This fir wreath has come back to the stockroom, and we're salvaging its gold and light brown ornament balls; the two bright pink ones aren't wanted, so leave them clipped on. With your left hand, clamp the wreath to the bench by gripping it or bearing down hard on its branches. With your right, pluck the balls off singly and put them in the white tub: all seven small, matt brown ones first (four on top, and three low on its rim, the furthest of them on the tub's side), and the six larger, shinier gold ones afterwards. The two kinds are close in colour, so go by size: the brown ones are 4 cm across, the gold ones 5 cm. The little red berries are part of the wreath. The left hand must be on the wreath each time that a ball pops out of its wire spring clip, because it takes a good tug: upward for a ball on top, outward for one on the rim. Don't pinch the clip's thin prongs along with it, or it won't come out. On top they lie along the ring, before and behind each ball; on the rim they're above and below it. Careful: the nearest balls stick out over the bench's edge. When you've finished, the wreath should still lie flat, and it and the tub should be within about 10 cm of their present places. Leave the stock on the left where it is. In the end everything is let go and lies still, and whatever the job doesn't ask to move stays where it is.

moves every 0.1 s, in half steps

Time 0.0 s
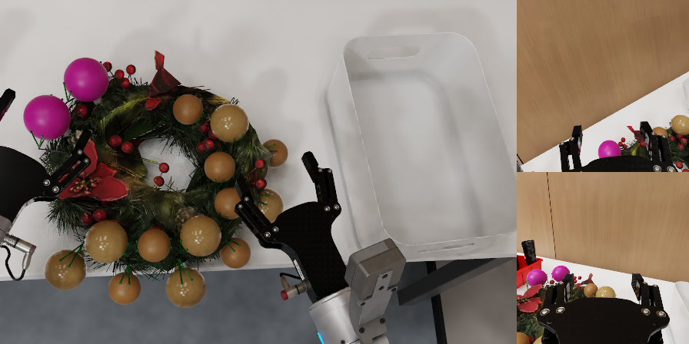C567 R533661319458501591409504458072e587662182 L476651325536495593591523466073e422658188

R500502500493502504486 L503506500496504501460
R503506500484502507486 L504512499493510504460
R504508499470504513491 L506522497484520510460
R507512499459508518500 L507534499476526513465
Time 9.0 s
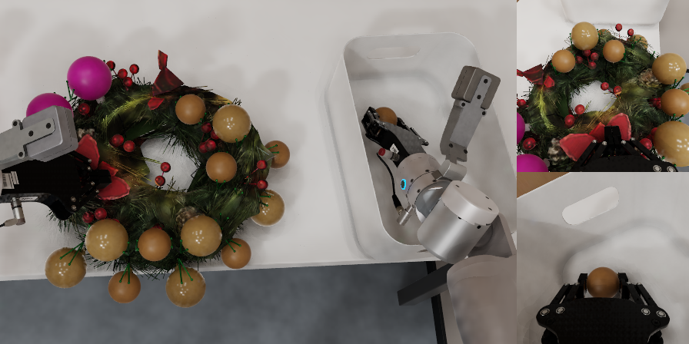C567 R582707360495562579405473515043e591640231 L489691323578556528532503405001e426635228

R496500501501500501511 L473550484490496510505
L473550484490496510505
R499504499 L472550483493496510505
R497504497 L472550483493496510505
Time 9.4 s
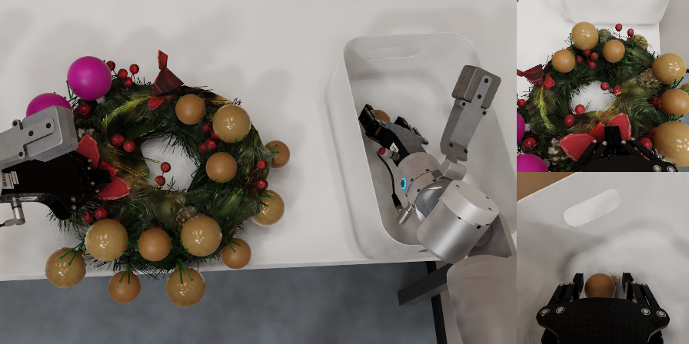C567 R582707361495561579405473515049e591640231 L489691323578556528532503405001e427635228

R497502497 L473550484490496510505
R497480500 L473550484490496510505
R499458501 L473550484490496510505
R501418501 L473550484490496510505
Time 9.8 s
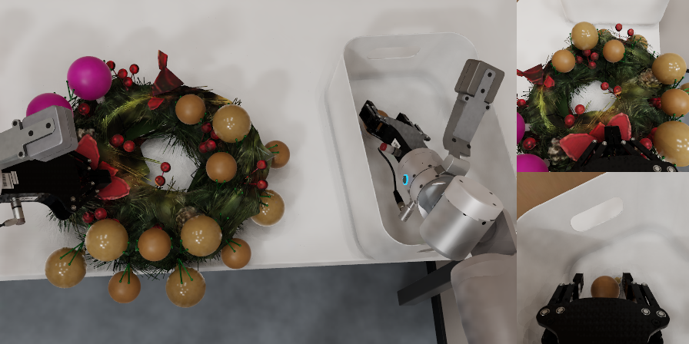C567 R581703360495561579405473515049e592640230 L489691323578557528532503405001e427635228

R503392500 L473550484491496508505
R492376497 L473550484493496510505
R482376490 L473550484491496511505
R446406472500496492509e500514486 L472550483490496510506
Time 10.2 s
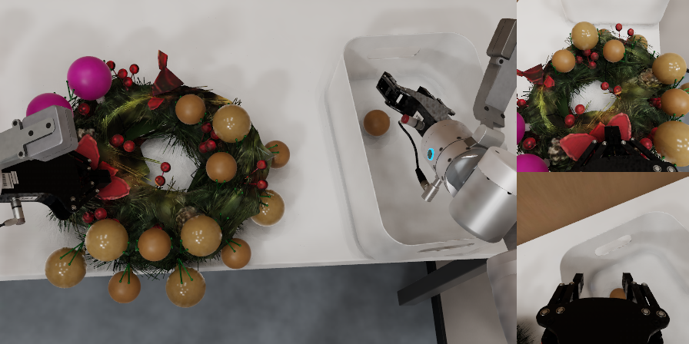C567 R579679358497562578405475516051e599638227 L489691324578557528532503405001e427635228

R421436455497496483509e483526486 L472550483491496508506
R393478443496492479506 L473550484491496508506
R388500442496490473500 L473550484490496510506
R386516436493490470500 L473550484490496510506
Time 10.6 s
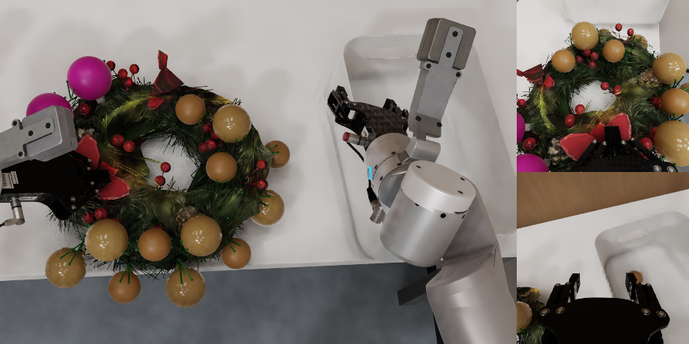C567 R561674347506565576401493513058e593644226 L489691324578556528532503405001e427635228

R383516436493490470500 L473550484490496510506
R386514439494490472500 L473550484493494510506
R384514438494490472500 L473550484493494510506
R387516438493492470500e409534497 L472550483491496508506
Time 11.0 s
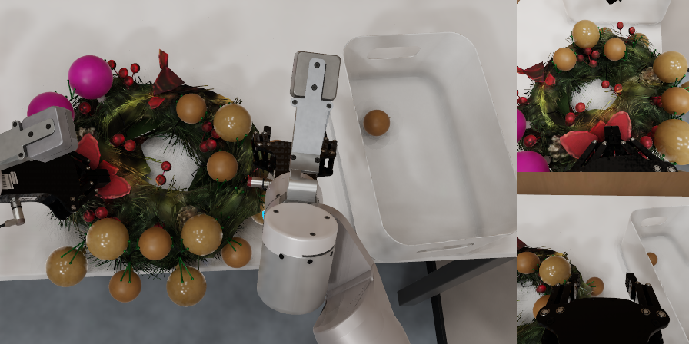C567 R540677335517565574402517508058e581649227 L489692324577557529533503406001e426635228

R386520439493492470500e398534491 L475548483490498510506
R397542447492492475500 L475548483490498510506
R415556460493492476500 L475548483491496508506
R455552483494494483500 L475548483491496508505
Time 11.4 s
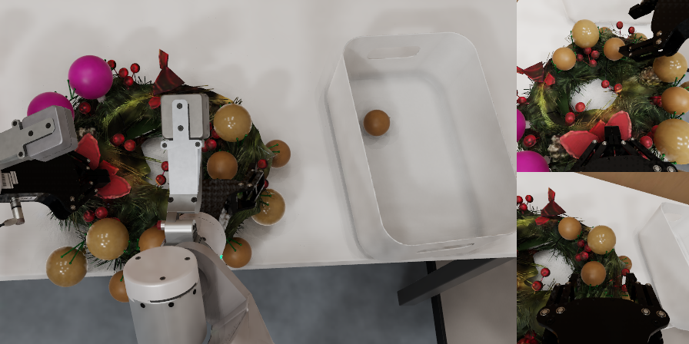C567 R522685326526565572406534502058e565653226 L489692324577557528532503405001e427635228

R482540499497496489500e472504494 L475548483491496508506
R503516506500500494500e483504494 L475546483491496508506
R497510497 L475546483491496508506
L476548482491496508506
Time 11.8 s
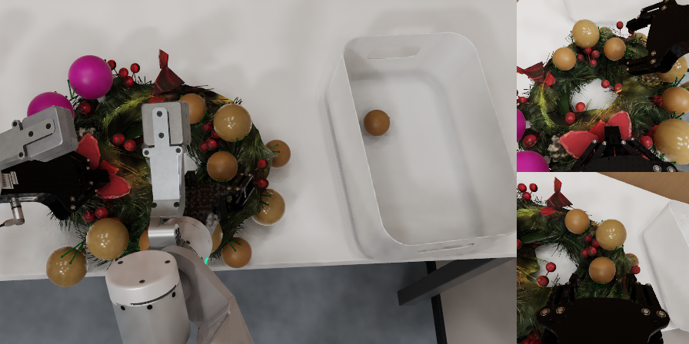C567 R521688326527564572407538502058e562653225 L489692324577557529533503406001e426635228

L475548483491496508506
L475546483491498508506
L475546483490498510506
L475546483490496510505
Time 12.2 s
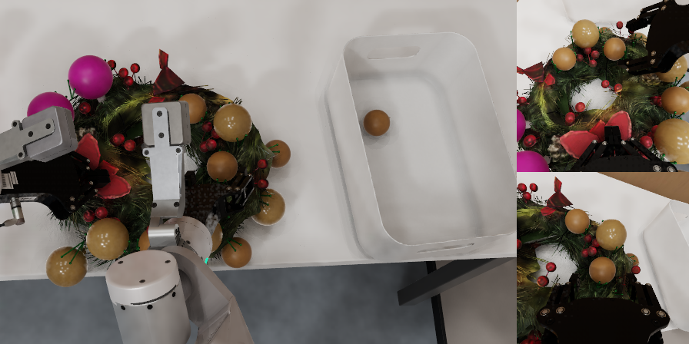C567 R521688326527564572407538502058e562653225 L489692324577557528533503405001e426635228

L475546483491496508505
L475546483491496508506
L476546482491498508506
R506512511 L476546482491498508506
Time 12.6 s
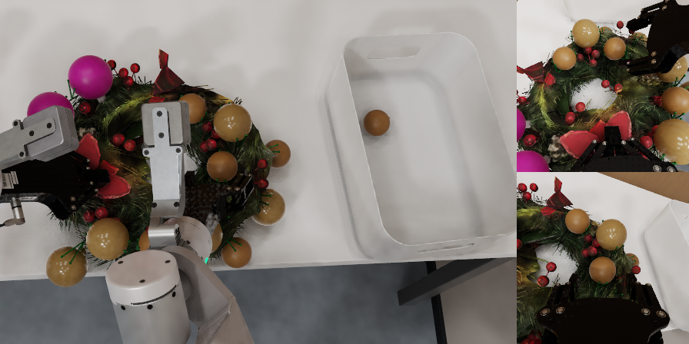C567 R521688326527564572407538501058e562653225 L489692324577557528533503406001e426635228

R510524524500500497500 L475546483491496508506
R515524530 L475546483491496508506
R514522528 L476546482491498508506
R511514520 L475546483491498508506
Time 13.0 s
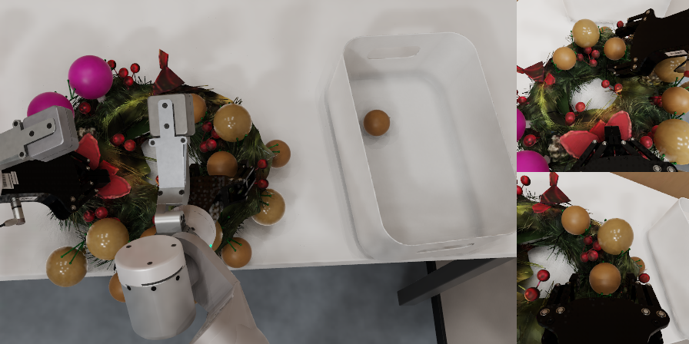C567 R522693331527565571408538501058e562651228 L489692324577557529533503406001e426635228

R508510514 L475546483491498508506
R506504508500500500460 L475546483491496508506
R504500504500500500460 L475546483491496508505
R507496504501502499460e494504494 L476546482491496508506
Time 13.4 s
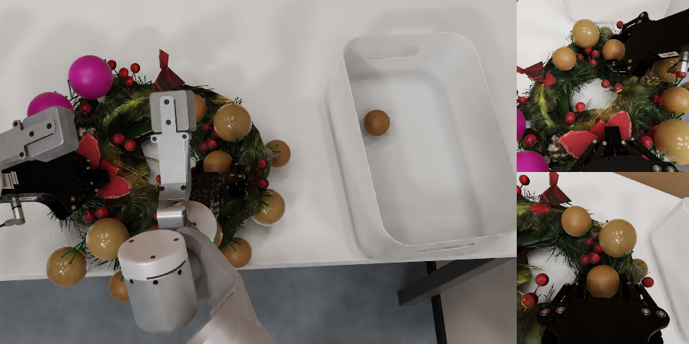C567 R523695333527565571407538500038e562650229 L489692324577557529533503406001e426635228

R507498501501502499463e494504494 L475546483491498508506
R506500500501502499463 L473546482490498507506
R504498501501500499463 L475546483490496507506
R506482506 L475546483491496508505
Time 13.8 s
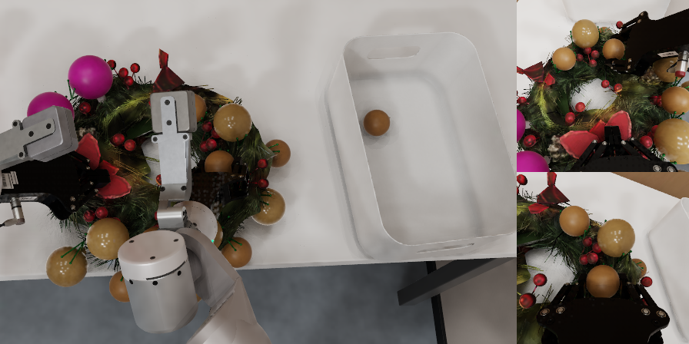C567 R523695332528565571408538501038e562651228 L489692324577557528532503405001e426635228

R507466507 L475546483491496508505
R517430511501498499490 L475546483491496508506
R530402516501496496490 L475546480491496508506
R562404526501494496490 L475546480490498507505
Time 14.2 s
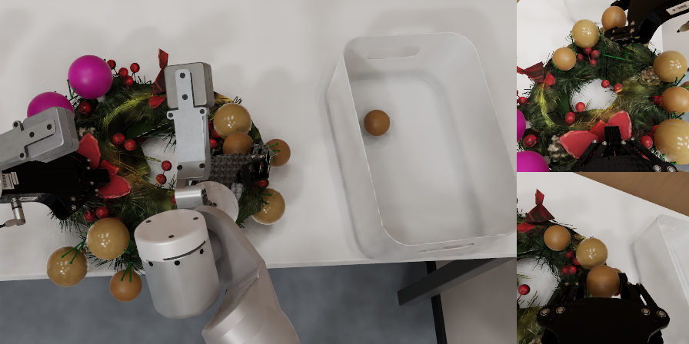C567 R528681334528564571409541498038e566649230 L489692324577557529533503406001e426635228

R582420531501492496490 L473548482490498507505
R610454537503492494490 L475546483489496508506
R617482538503490494490 L475546483490496510506
R627502537500492492490 L475546483491496508505
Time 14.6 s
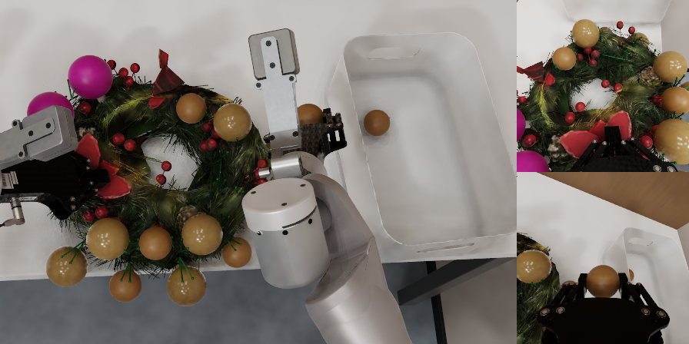C567 R550674342524564573410544492038e583643232 L489692324577557528533503406001e426635228

R624506537500492492490 L476546482491498508505
R624508537500492492490 L476548482491498508506
R629510536501494490490 L475546483491498508506
R620510536500494492490 L475546483491496508505
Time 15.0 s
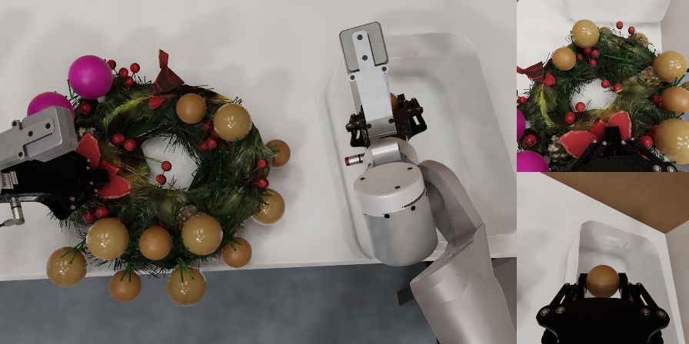C567 R574677349523562575413548486038e600634231 L489692324577557528533503405001e426635228

R613512534499492493490 L475546483491496508505
R583506524500494494490 L476546482491496508506
R555504513 L476546482491498508506
R517504506 L475548483491498508505
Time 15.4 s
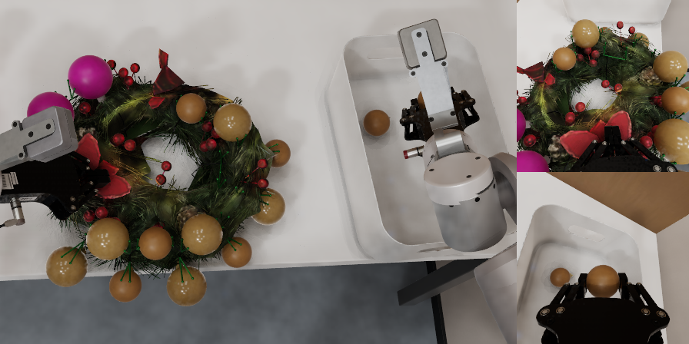C567 R589678353522562575415550484038e606628230 L489692324577557529533503406001e426635228

R503502503 L475546483491498508505
R496500501 L475546483490496510506
R496500501 L475546483490496510506
R493500501 L476546482491496508505
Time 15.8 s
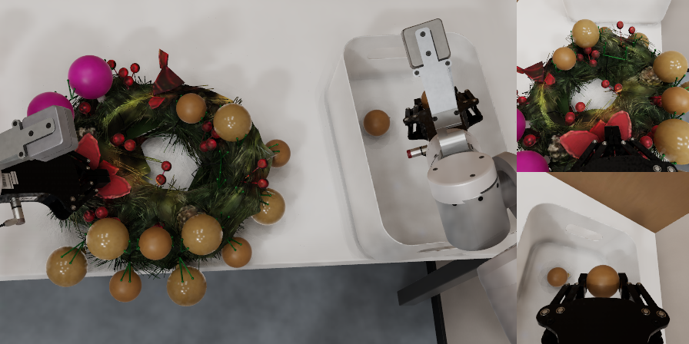C567 R590678353523562575415550484038e606628230 L489692324577557529533503406001e426635228

R494500500 L476546482491498508505
R494500500 L475548483491498508506
L475546483491498508506
L475546483491496508506
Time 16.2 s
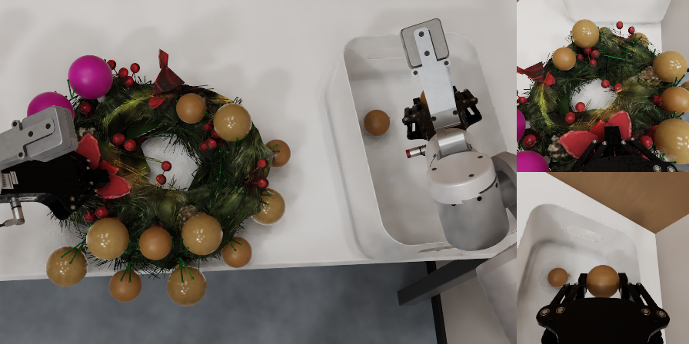C567 R589678354522562575415551484038e606628230 L489692324577557528533503406001e426635228

L475546483491496508505
L476546482491496508505
L476546482490498510506
L475546483490498510506
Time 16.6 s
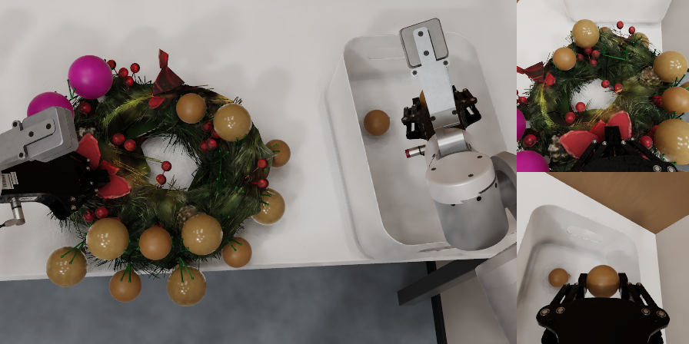C567 R589678354522562575415550484038e606628230 L489692324577557529533503406001e426635228

L475546483491498508506
L475546483491496508505
L475546483491496508505
R507518504 L476548482491496508506
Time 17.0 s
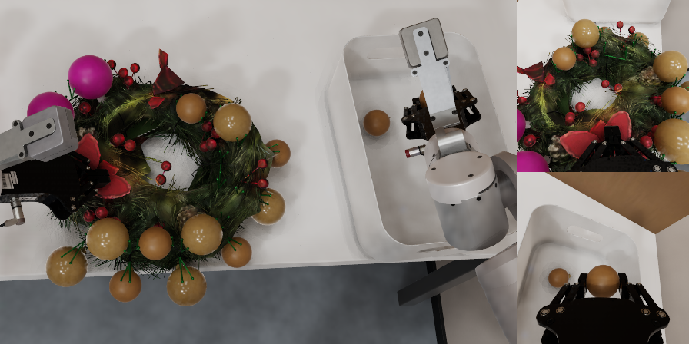C567 R589678354522562576415550484038e606628230 L489692324577557529533503406001e426635228

R513534507 L476546482491498508506
R524562510 L475546483491498508505
R530580513 L475546483491496508505
R535590513 L475546483491496508506
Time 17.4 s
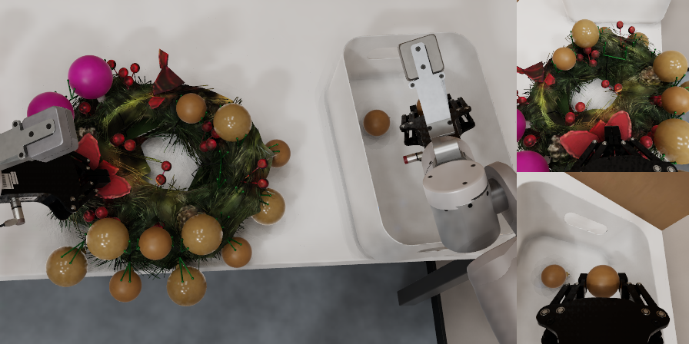C567 R593690357521561576415550483038e602630231 L489692324577557529533503406001e426635228

R535588513 L476546482490498507506
R533578510500500497490 L476546482490498507506
R530568510 L475546483491496508506
R521548507 L475546483491496508505
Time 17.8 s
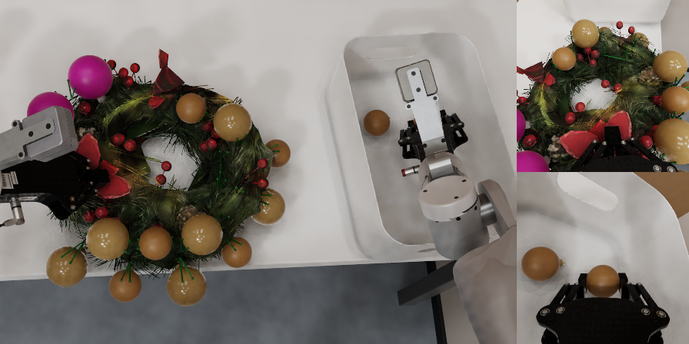C567 R599705359522561576416551483038e596633234 L489692324577557528533503405001e426635228

R514528506 L476546482491496508505
R507508504500500500514 L476546482491496508506
R504502501500500500513 L475548483491498508506
R503498503500500500511 L475546483489498508506
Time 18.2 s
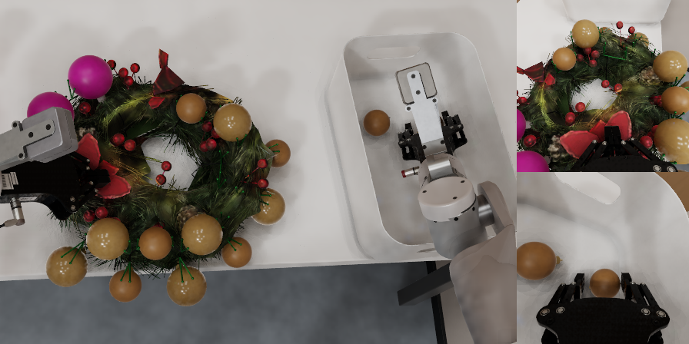C567 R600707360522561576416551483048e593633236 L489692324577557528532503405001e426635228

L475546483489496508506
L475546483491496508505
L476546482491496508505
L476546482491496508506
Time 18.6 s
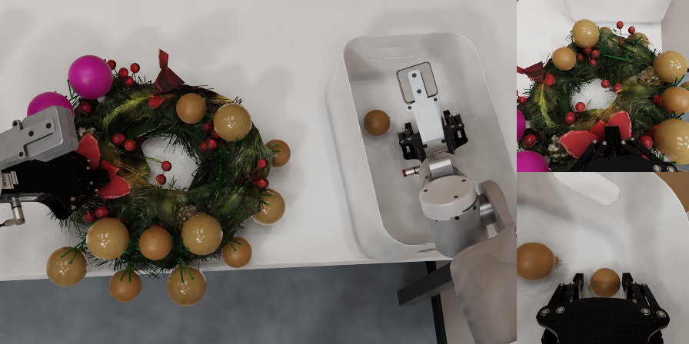C567 R600707360522561576416551483049e594633236 L489692324577557529533503406001e426635228

R497480497499498499500 L475546483491498508506
R494458497497494500500 L475546483491498508506
R486412500496486501500 L475546483491496508505
R482378501493482501500 L475546483491496508505
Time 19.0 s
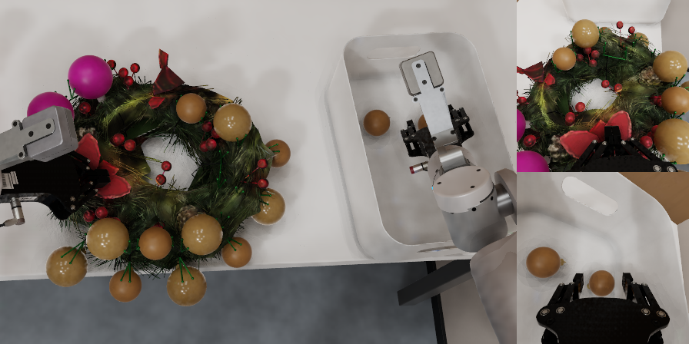C567 R597697358516565574417550474049e600629234 L489692324577557529533503406001e426635228

R455370500494482500509 L476546482491496508506
R432382494496482499509 L476546482491498508506
R395422486494478500506 L475546483491498508506
R383450481494478500500 L475546483491498508506
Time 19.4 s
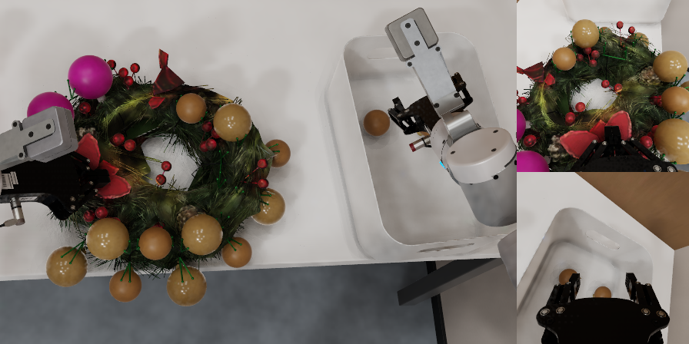C567 R582679356507569572422548461058e606622234 L489692324577557529533503406001e426635228

R371480476492478500500e477510514 L475546483491496508505
R366488476492480500500e467514518 L475546483490496510505
R363494473492480503500 L476548482490496510506
R366494473492480503500 L476546482491498508506
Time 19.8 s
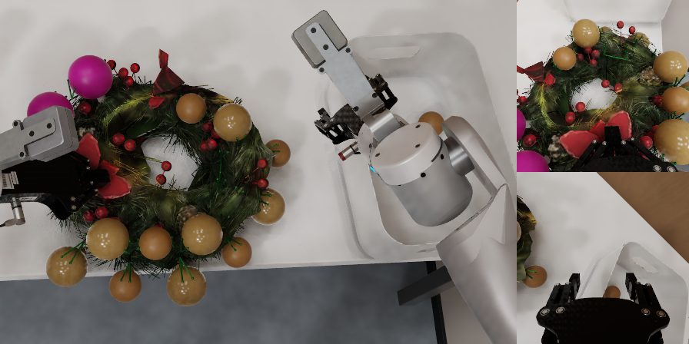C567 R559678351498574567427546448058e601623237 L489692324577557529533503406001e426635228

R369492476493480501500 L475546483491498508506
R366492476492478500500 L475546483491498508506
R367498477492478500500 L475546483491498508506
R370500483492480500500 L475546483491496508506
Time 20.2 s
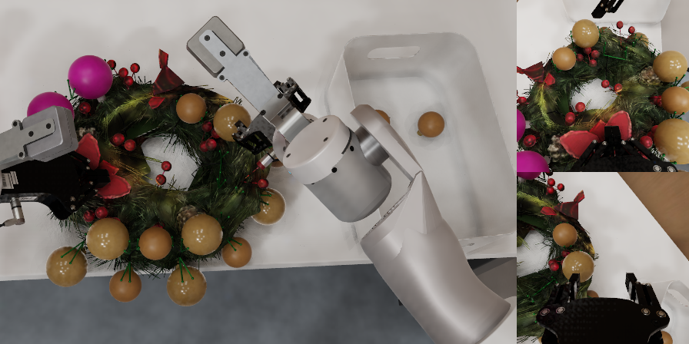C567 R529678344487579560437540434058e589623244 L489692324577557528533503406001e426635228

R390526497492482500500 L475546483491496508505
R408544513494484500500 L476546482491496508505
R453546518496490499500 L476546482491498508506
R482534518497494500500 L476546482490498507506
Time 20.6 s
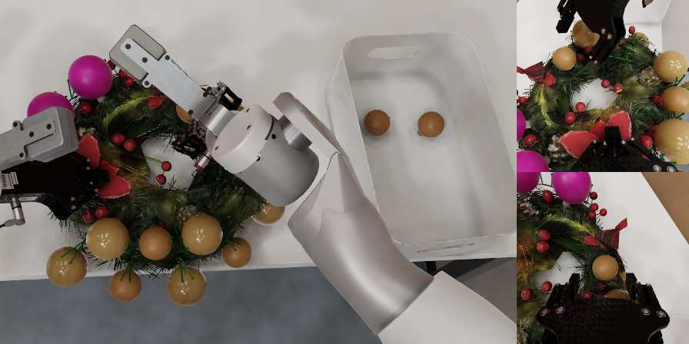C567 R513687345481582554444537425058e577622248 L489692324577557529533503406001e426635228

R501514516 L475546483490498507506
R501500507 L475546483491496508506
R497494503 L475546483491496508505
R497494503 L476546482491496508505
